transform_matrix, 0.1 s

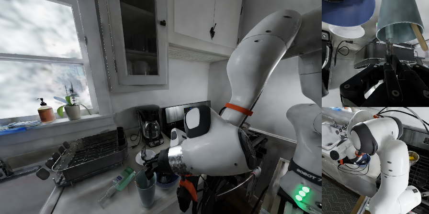R 352 572 180, 74 33 -58, -41 91 -1, 10. Camera 48 671 495, 85 -48 -22, -50 -87 -3
matrix: -0.527 -0.410 0.744 0.352 -0.250 0.912 0.326 0.572 -0.812 -0.014 -0.583 0.180; gripper: 0.010

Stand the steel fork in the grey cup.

matrix: -0.523 -0.411 0.746 0.355 -0.243 0.912 0.331 0.585 -0.817 -0.008 -0.577 0.158; gripper: 0.000
